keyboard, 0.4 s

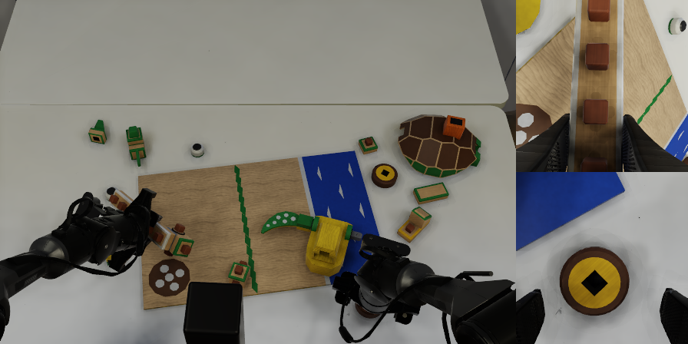R 203 1040 454, 11 97 22, 94 -2 -35, 77. L -191 971 569, 25 79 56, 41 -61 67, 31. Camera 1082, 0 82 58, 100 0 0

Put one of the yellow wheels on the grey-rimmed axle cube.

R> d2 f15 w3 L> x31
